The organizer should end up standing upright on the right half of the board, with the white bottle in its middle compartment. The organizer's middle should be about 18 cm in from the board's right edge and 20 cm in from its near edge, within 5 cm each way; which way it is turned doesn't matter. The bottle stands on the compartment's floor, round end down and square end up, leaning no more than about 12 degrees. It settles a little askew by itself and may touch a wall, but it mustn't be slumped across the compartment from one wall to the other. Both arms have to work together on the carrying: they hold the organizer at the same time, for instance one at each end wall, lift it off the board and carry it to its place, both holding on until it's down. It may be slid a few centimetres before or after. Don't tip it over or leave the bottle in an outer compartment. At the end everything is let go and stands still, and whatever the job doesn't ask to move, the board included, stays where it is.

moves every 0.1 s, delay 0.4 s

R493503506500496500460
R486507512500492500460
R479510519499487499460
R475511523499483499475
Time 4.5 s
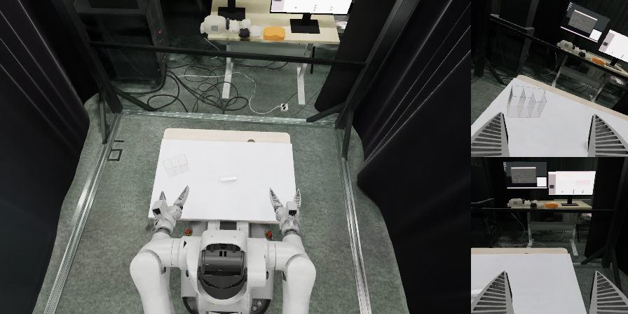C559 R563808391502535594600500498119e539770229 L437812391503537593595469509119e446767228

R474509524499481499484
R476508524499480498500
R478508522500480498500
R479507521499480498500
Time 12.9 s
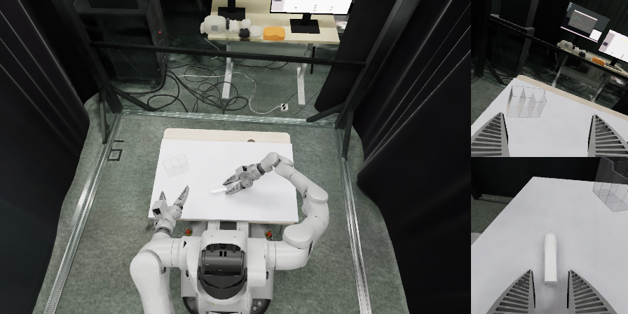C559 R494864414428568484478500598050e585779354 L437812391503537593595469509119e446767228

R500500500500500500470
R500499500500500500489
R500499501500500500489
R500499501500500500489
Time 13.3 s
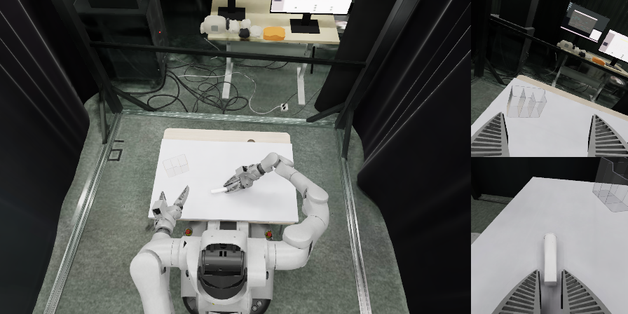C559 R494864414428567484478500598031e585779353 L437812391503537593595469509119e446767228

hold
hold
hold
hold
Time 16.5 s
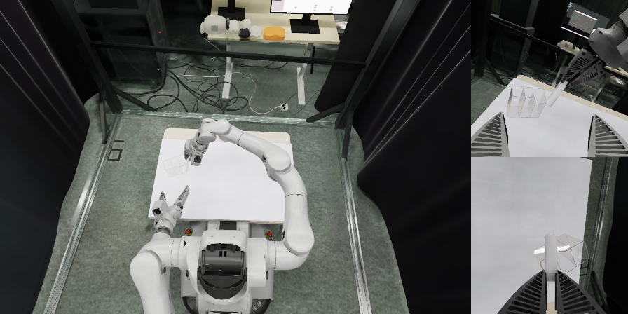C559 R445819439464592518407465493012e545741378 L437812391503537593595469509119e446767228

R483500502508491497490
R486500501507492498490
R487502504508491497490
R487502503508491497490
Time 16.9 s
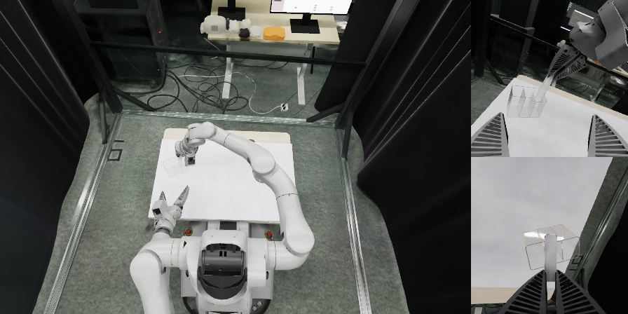C559 R435819444466589529408475469012e532739375 L437812391503537593595469509119e446767228

R492501500505495498490
R494500501505495498490
R494500502506493498490
R493501501506493498490
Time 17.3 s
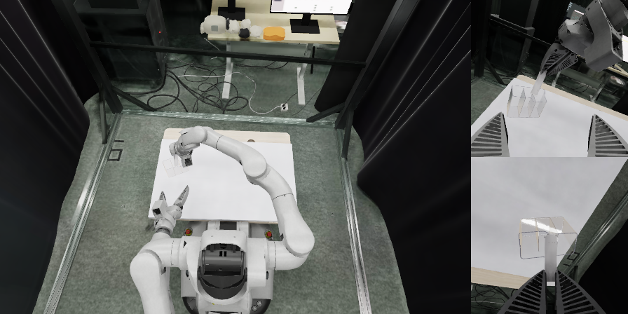C559 R429819446465587535412483456012e526738373 L437812391503537593595469509119e446767228

R493501501505494498490e498505498
R494500501504496499490e497506498
R495504497504495499490
R495504499506493498490
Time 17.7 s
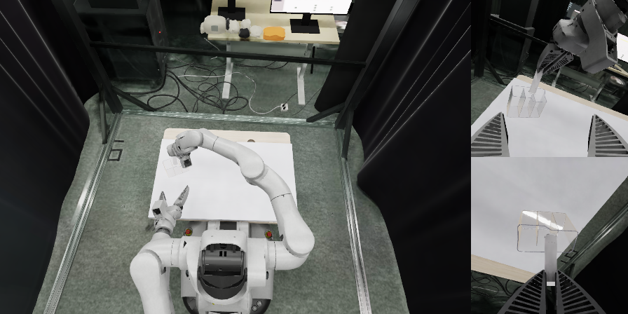C559 R426819447465585539416489447012e525737373 L437812391503537593595469509119e446767228

R496502500505494498490
R498500500502497499490
hold
hold
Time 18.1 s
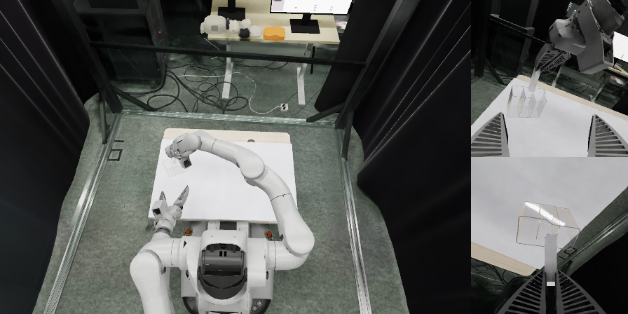C559 R424819447464583543420496440012e525738373 L437812391503537593595469509119e446767228

R501502500
R501502500
hold
hold
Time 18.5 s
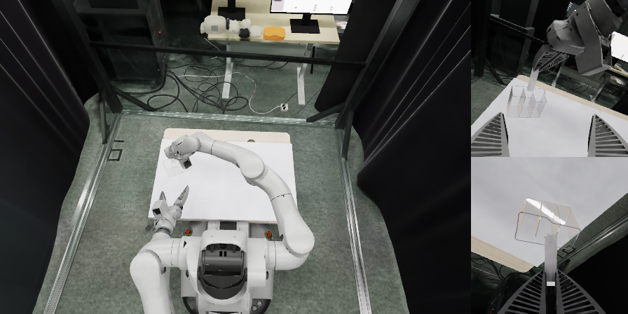C559 R423819447463582544422498437012e525738373 L437812391503537593595469509119e446767228

R503509500
R505517501
R503527499
R502533497
R500523496
R499520496
R500521498
R501523498e500520495
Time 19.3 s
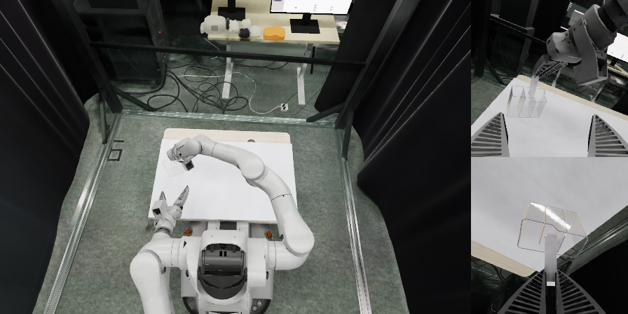C559 R425826448464582544422500437012e526741373 L437812391503537593595469509119e446767228

R499514498e500516496
R501515495
R501512498
R500511499
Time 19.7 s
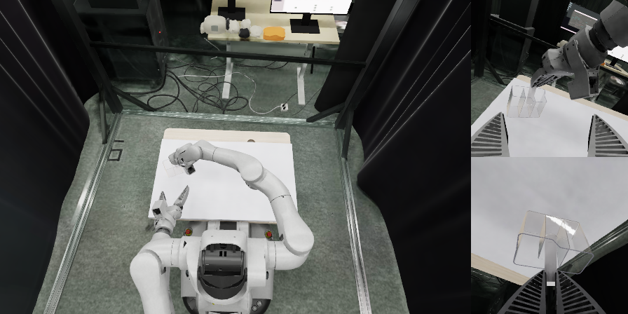C559 R425834448463582544423500437012e526746372 L437812391503537593595469509119e446767228

R500510499
R499508498
R499507499
R499507499
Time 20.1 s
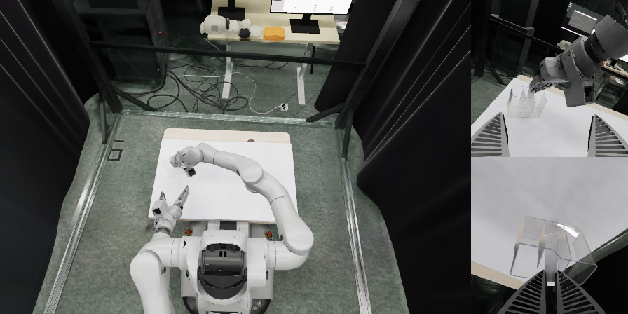C559 R425839447463582544422499437012e526750371 L437812391503537593595469509119e446767228

R500507499
R499506499e500510497
R499504500e500509497
R501505497
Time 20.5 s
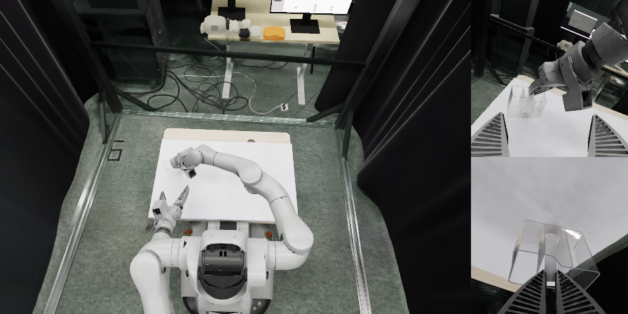C559 R426842447463582544422499437012e526752370 L437812391503537593595469509119e446767228

R501502498
hold
hold
R498500499
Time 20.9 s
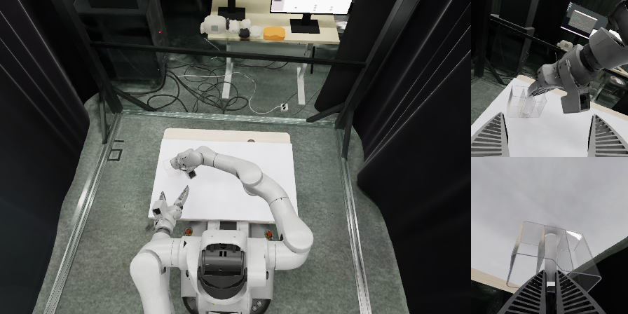C559 R425844447463582544423499437012e525754369 L437812391503537593595469509119e446767228

hold
hold
hold
hold
R500500500500500500514 L493498507499503502460
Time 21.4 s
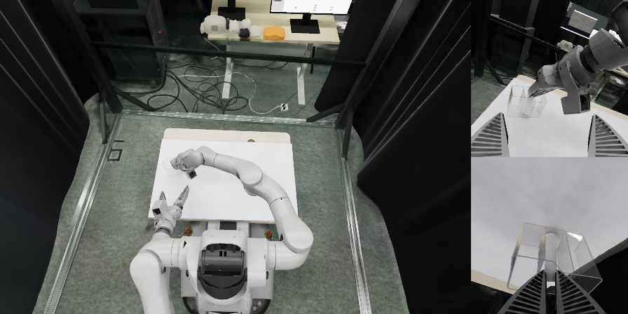C559 R426844447463582544422499437012e525754369 L437812391503537593595469509119e446767228

R500500500500500500510 L486495514499505503460
R500500500500500500509 L484489523499509504460e459545529
L481488528498511506460e444550541
L486488527499511507465
R500495500 L485490527499510506488
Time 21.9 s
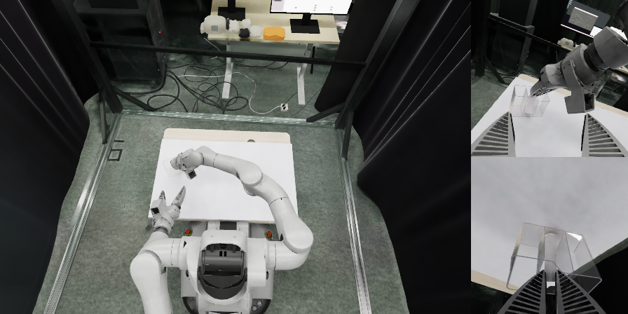C559 R426844447463582544422499437016e525754369 L434812392504539592595471508087e443771231

R500490500 L481493528497510506500
R501488500 L481493529497510506500
R503484502501501500500 L481495531498508505500e442500543
R506482504502503501500 L480498531497506505500e446491537
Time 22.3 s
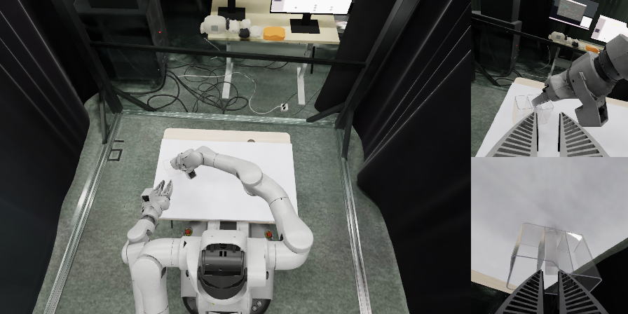C559 R425844447463582544422499437021e525754369 L426810401513543589598479496030e426786245

R506481506502504501500e512501505 L477501530497504505500
R511491509503507502500e513509503 L480504530498501503500
R517506508504509502500 L484510531497498501500
R516509508504509502500 L483511529497497501500e479493527
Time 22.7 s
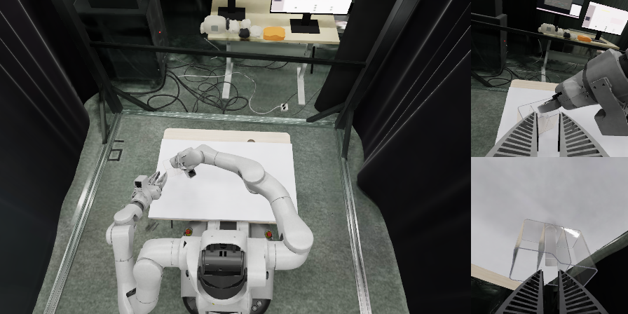C559 R426839447464582545422499438021e527753370 L418809412521548585598484485030e407792263

R514507508503509502500 L487515528499495500500e486495520
R513507508503508502500 L491521528499492499500
R512506507503507501500 L494521526499491498500
R510506505502505501500 L497519522500491497500e507509513
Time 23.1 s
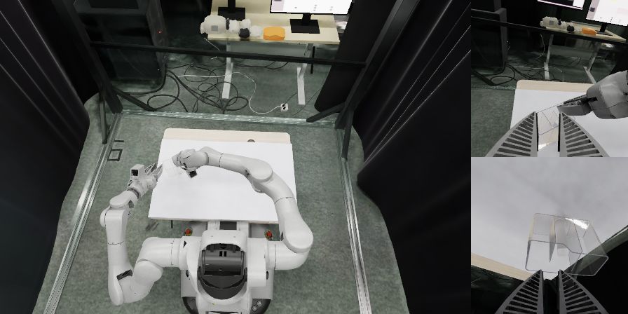C559 R431836450467578552416500446021e533755372 L411812424519552583598487485030e396791277

R508505504502503501500 L501520516500492497500e506506506
R508505504501503500500 L502518512500493497500
R506505502 L502515509500494498500
R505504502501502500500 L501511508501495498500
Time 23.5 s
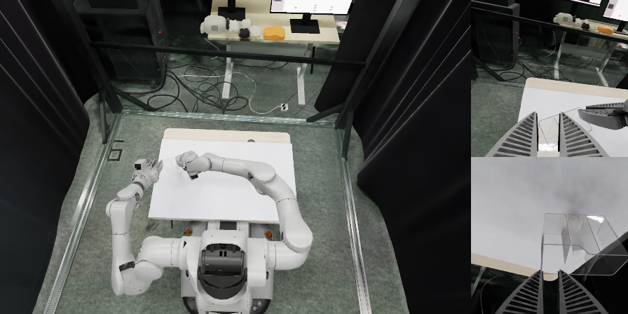C559 R435838453471575559410500455021e536760371 L409821434512554584599485496030e396793285

R503503501 L501509506501496498500e501501501
R502502500 L501508504500497499500e498499501
R501501500 L501507503
L502506503500498499500
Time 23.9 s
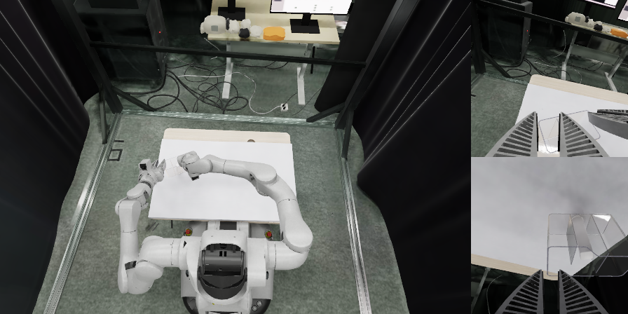C559 R438839454472574561409500459021e537761371 L410828439506554584598482505030e399796287

R502501500 L501505503
R501501500 L501504503
L500504503500498500500
L500504502
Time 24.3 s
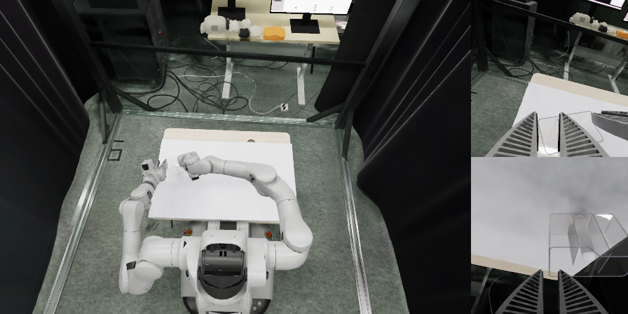C559 R438839455473574562409500459021e538762371 L411831440504554584598481508030e399797287

L500501502
hold
hold
hold
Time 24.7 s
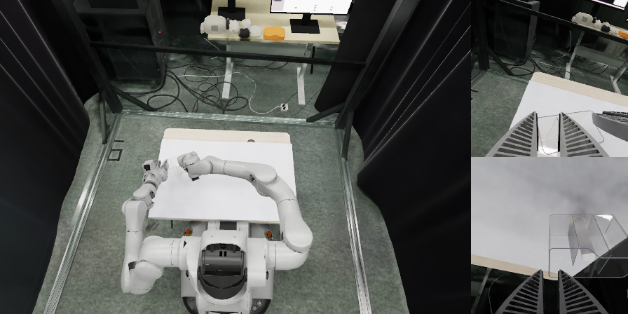C559 R438839454473574562409500459021e538762371 L412833441502554584597480510030e401798288

hold
R500507500500500500510 L498507500
R500514500500500500510 L497513499
R499517498499500500506 L498516497
R498515497 L499514498
R498512498 L499512499
R498510498 L499509499
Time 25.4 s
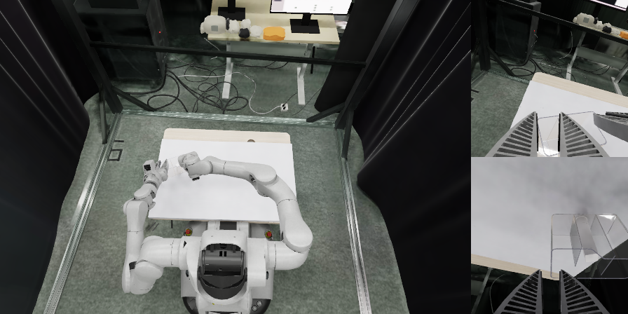C559 R438840455473574562409501460025e538762370 L411834442502554584597480511030e401798288

R498508498 L500507499
R498507498 L501506499
R499507498 L501506499
R499507498 L500506499
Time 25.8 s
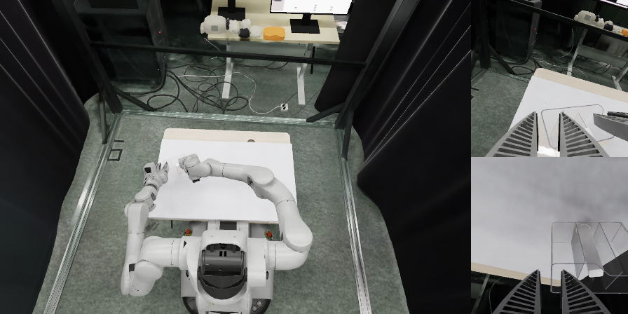C559 R439846455474574562408501460029e536764369 L411839441502554584597480511030e401798286

R499507498 L500506500
R498506498 L500504500
R498503498 L501502500
R499502498
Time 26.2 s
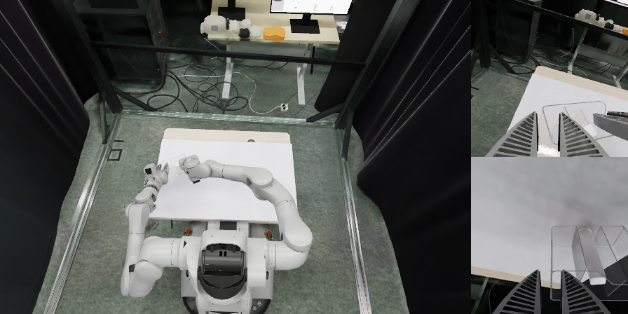C559 R438848455474574562408501460029e535766368 L411842441502554584597480511030e401798286

R499501498
R499501498
R499501498
hold
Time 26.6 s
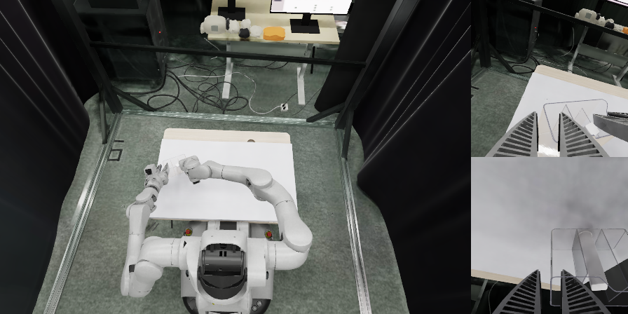C559 R438850455473574562408501460029e535766367 L411843441502554584597480511030e401798286

hold
R499500499500500500495 L500500499500500500495
R499500500500500500495 L500500499500500500495
R500500500500500500494 L500500500500500500494
R500500500500500500494 L500499501500500500494
R500500500500500500494 L500499500500500500494
R500500500500500500494 L500500500500500500494
R500500500500500500494 L500500500500500500494
R500500500500500500495 L500500500500500500494
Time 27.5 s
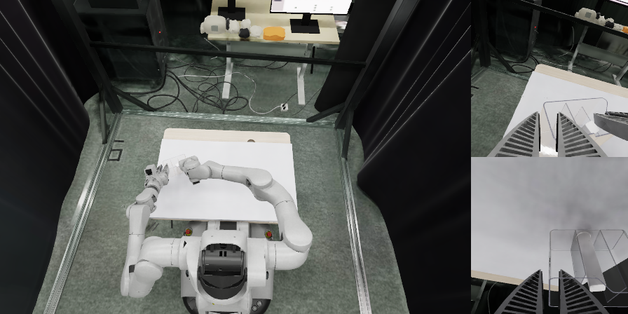C559 R438850455473574562409501460021e535766367 L411844441502554584597480511022e401797285

R500500500500500500495 L500500500500500500495
R500500500500500500495 L500500500500500500495
R500500500500500500495 L500500500500500500495
R500500500500500500495 L500500500500500500495
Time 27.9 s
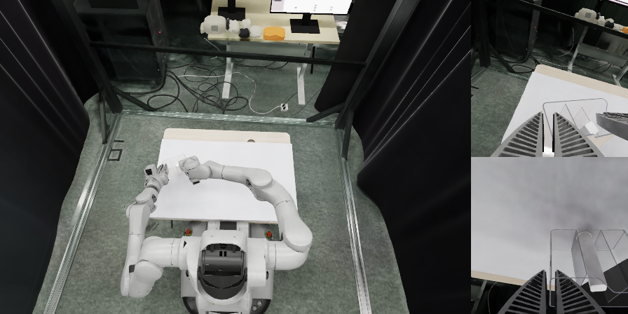C559 R438850455473574562409501460011e535766367 L411843441502554584597480511012e401797285

R500500500500500500495 L500500500500500500495
R500500500500500500495 L500500500500500500507
R500500500500500500507
hold
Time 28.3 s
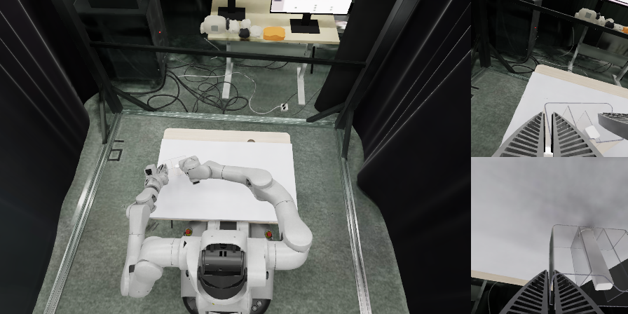C559 R438850455473574562409501460006e535766367 L411843441502554584597480511009e401797285

hold
hold
R501492500 L501492500
R502485500 L502485500
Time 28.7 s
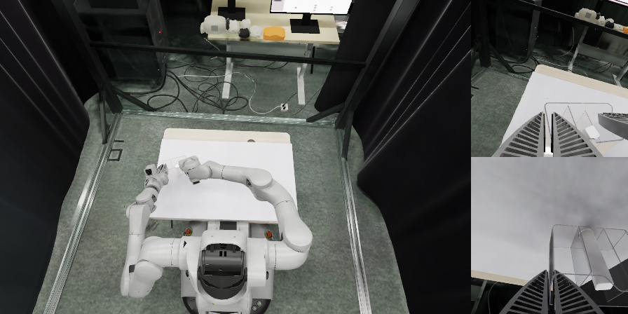C559 R438850455473574562409501460006e535766367 L411843441502554584597480511009e401797285

R510475499 L511475499
R519471497 L519471498501501499500
R529478496500501500500 L528478497501503499500
R534488495500503500500 L533488497500503500500
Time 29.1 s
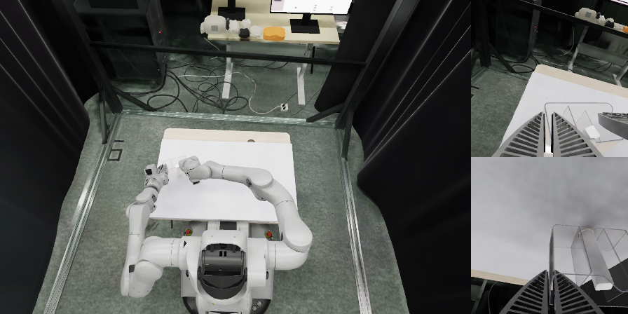C559 R438849454473574562409501460006e537766368 L411842441501554584597481511009e401798286

R530494495500503500500 L529494498500503500500
R530496495500504501500 L529495498501503499500
R534497494500504501500 L532497497500504499500
R529499495499504501500 L528499497500503500500
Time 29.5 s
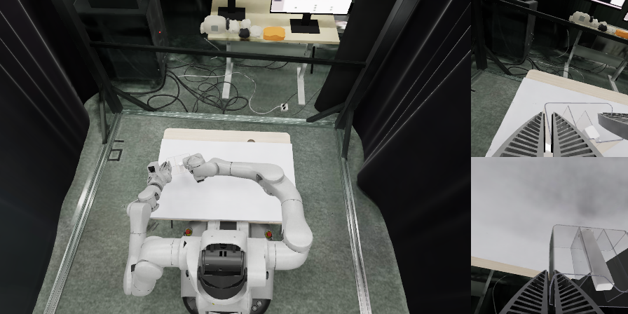C559 R447840452474574562408501460007e547763372 L419834439503554584598480509009e403799287

R530499494500504500500 L528499497500504500500
R534499493500505500500 L532499497500505500500
R529500494500504500500 L527500497500504500500
R530500493500504500500 L528500497500504500500
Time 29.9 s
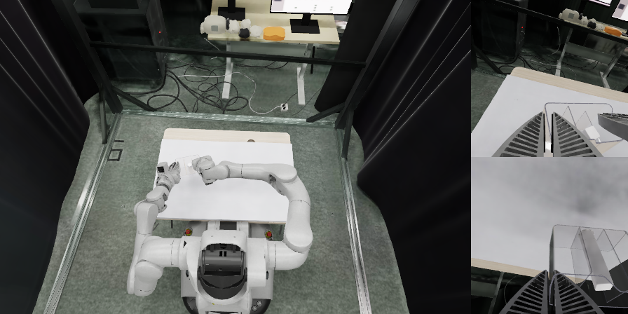C559 R458839450477574564406501465007e558763372 L429832438507554584598480505009e405801287

R534500492500505500500 L532499497500505500500e497499504
R529500493500505501500 L527499498500505499500e496499505
R530500493500505501500 L528498499501505499500
R535501492500506500500e524493495 L533498499501506500500
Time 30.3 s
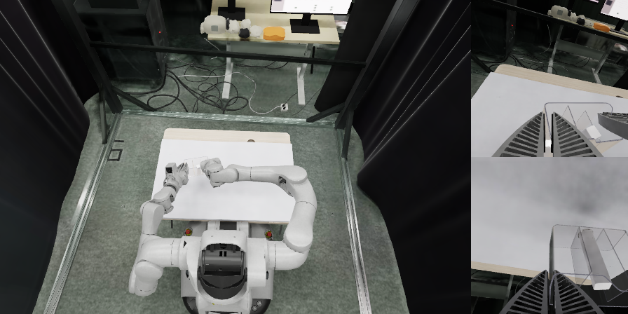C559 R471839447481574565404501471007e568764370 L442832437512554583598480498009e407801289

R530501493500505500500e520490497 L528497499501505500500
R528496494500505500500 L527496500501505500500
R533496493500506500500 L531497500500506500500
R529498493500505500500 L527497500500505500500
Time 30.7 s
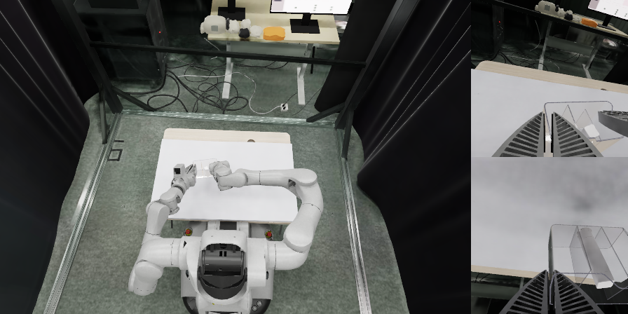C559 R482839444485574566403501477006e577764368 L452833435517554582598480493009e406801290

R529499493500505500500 L528498499500505500500
R534501491500506500500 L532500498500506500500
R530501492500505500500e519491492 L528500498500505500500
R530500492499506501500e518489493 L529500499500505500500
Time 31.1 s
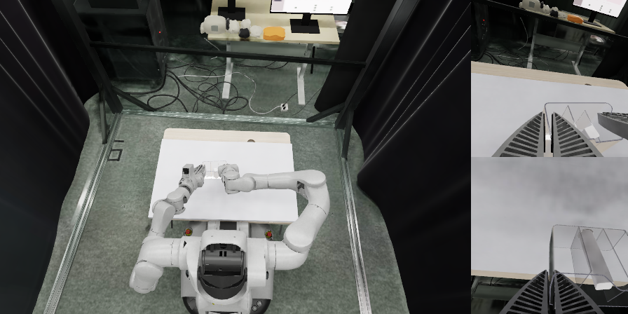C559 R495839440490574567401501485006e585762365 L465833434524554581597480485009e407802293

R532496494500506501500 L531499500501506500500e499500515
R528497494501505500500 L527499500500505500500e498499514
R529497494501505500500 L527498499500505500500
R533498492500506500500 L533498499500506500500
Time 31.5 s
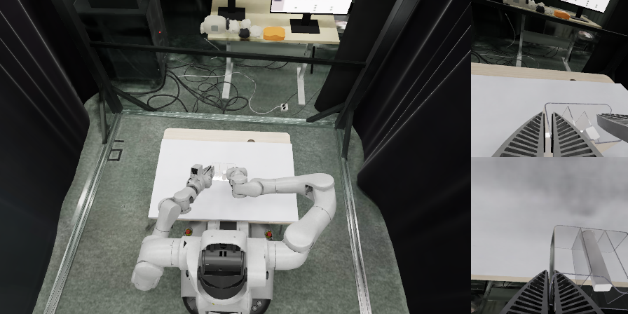C559 R507840437495574567400501492006e593761361 L477833433530554579595480477010e409803297

R529500492500505500500e517490488 L529500498500505500500
R529500493500505500500e517489487 L529500499500505500500
R532496495500505501500 L532499499500505500500
R529496496501504501500 L528498500501504500500
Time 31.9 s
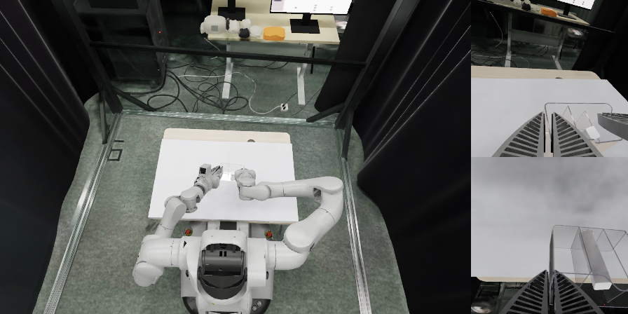C559 R521839433501574568400501501006e601758355 L490832432537554576593480469009e410804304

R529496495501504500500 L529499499500504500500
R533497493500505500500 L533499498500504499500
R529498494500504500500 L529498499500504499500
R529498495501504500500 L529498499500504500500
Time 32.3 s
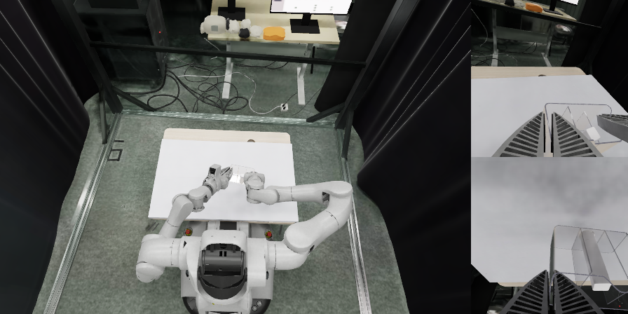C559 R534840429506574567400501507006e608756349 L503833430542554573591480463009e413805309

R533498494501504500500 L534499499501504500500
R529499494500503500500 L530499499
R526504496500502500500 L526504499500502499500
R523508497 L523508499e507500509
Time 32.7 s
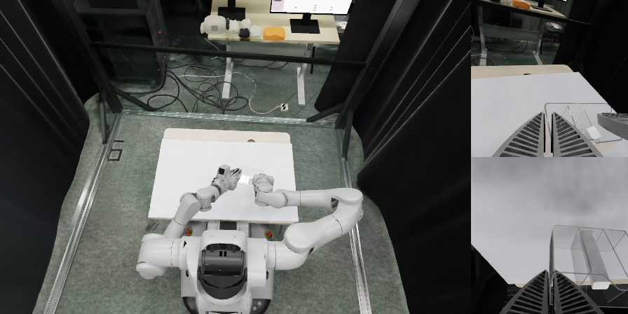C559 R546840426510574566401501514006e614754340 L515833429546554570588480457009e417806314

R521510496500501500500 L521509499
R513506497 L513505500500501500500
R507508498 L507506501
R505511499e500497501 L505509501
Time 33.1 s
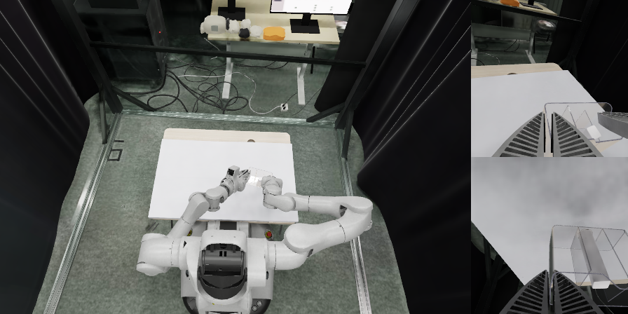C559 R557841424513574566402501518006e619752331 L526835427549554569586480454009e422806318

R504512498e500496503 L505510500
R502504504 L502507502
R502502505 L501506502
R501504503 L501506500
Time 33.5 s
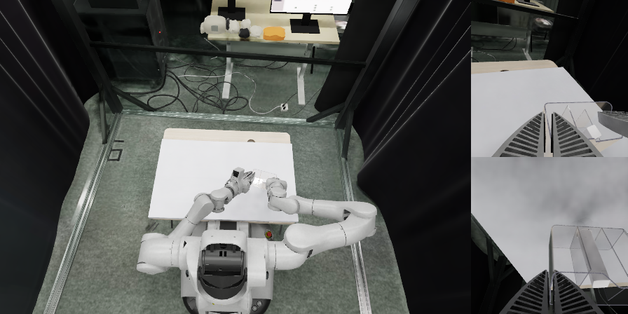C559 R562845422513574566402501518006e621752326 L532838426550554568586480453009e424806320

R501505501 L501506500
R500506500 L501507500
R500506500 L500507500
R500505500 L500505500
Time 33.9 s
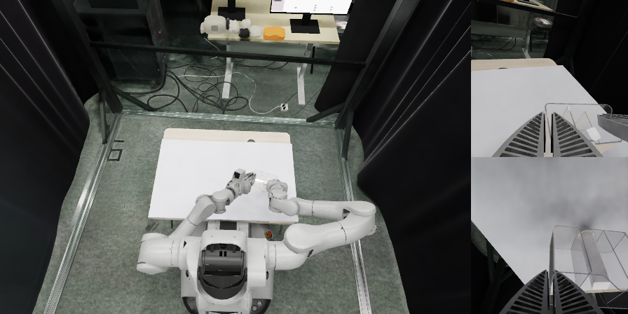C559 R563848422513574566402501518007e621751327 L533841427550554568586480453009e424806320

R500503500e499496505 L500503500
R500502499e499495505 L500502499
L500502499
R500502499 L500502499
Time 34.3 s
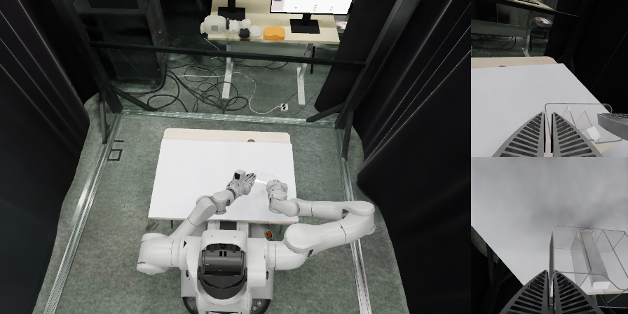C559 R564850422513574566402501518006e620752327 L533843427550554568586480453009e423806319

R500502499 L500502499
R500502499
R500502498
R500502498
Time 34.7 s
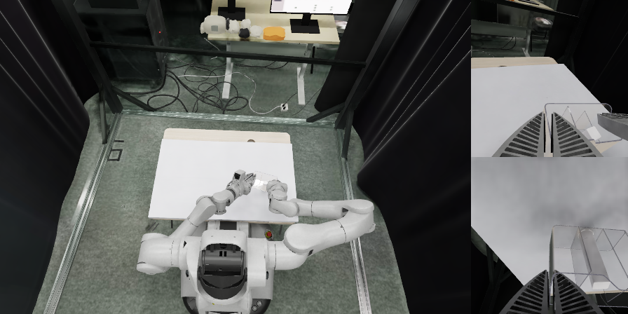C559 R564850423513573567402501518006e620751328 L533843427550553568586480453009e423806319

R500501499500500500525 L500501499500500500522
R500501499500500500525 L500501499500500500522
R500501499500500500516 L500500501500500500514
hold
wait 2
